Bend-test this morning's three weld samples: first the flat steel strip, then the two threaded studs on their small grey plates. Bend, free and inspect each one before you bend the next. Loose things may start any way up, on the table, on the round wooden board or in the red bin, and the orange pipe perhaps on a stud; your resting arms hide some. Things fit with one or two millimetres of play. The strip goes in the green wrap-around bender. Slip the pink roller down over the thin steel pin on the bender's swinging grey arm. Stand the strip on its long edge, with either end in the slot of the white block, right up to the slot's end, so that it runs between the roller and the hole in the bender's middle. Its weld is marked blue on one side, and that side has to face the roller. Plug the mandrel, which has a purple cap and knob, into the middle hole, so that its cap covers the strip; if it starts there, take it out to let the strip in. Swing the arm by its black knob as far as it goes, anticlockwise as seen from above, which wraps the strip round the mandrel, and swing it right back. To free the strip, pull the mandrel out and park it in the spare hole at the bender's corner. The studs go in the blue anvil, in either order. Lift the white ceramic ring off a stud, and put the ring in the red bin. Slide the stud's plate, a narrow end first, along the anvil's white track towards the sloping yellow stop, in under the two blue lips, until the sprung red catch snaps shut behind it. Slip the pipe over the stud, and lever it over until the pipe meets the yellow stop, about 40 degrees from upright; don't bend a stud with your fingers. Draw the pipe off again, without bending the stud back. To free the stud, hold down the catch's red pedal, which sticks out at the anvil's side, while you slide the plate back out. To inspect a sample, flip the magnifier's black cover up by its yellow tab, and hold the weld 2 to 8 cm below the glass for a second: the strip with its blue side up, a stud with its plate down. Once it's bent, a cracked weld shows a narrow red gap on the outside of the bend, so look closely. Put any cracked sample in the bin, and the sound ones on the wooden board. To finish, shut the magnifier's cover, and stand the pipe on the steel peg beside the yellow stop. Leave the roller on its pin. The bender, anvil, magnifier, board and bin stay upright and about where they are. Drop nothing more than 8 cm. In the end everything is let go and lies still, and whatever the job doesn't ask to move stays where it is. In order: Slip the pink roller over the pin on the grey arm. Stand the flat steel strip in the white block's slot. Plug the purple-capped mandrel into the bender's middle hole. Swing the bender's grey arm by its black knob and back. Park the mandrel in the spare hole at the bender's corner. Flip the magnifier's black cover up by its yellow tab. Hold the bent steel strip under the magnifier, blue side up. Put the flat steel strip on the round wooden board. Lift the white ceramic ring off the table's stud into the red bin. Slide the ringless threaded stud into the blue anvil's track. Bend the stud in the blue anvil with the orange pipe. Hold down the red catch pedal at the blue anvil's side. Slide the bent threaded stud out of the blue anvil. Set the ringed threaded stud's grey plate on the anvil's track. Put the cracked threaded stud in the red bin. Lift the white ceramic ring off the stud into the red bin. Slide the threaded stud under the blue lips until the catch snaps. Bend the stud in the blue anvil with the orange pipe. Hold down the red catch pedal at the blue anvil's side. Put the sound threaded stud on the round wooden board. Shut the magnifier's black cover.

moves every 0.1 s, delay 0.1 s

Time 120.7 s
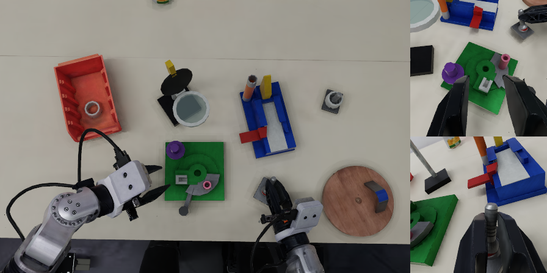C578 R535700270475525594590541513011e542677182 L484679270576555535543498410031e427654214

R504511496
R502511496
R501508496
R501507495
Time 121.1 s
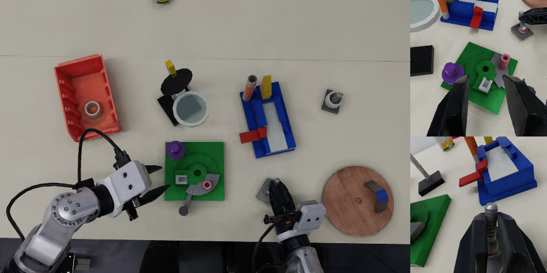C578 R535702270476525594590542512011e541677182 L484679270576555535543498410031e427654214

R501505496
R502504496
R502504496
R501504495
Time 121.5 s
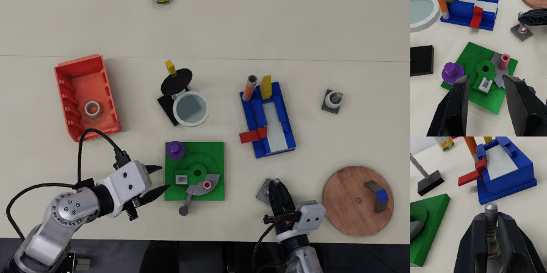C578 R535703270476525594590542512011e541677182 L484679270576555535543498410031e427654214

R501503496
R501502498
hold
hold
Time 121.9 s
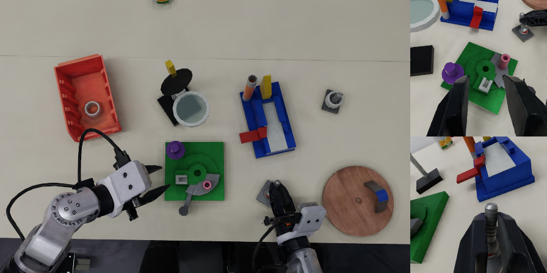C578 R535703269476526594590542511011e541676181 L484679270576555535543498410031e428656216

R500501499500500500514 L524506498496503498500
R500501499500500500514 L548512495492505496500
R506490494500500500511 L565517493487507496500
R511479489 L567524490482507499500
R514470486 L566526492480506502500
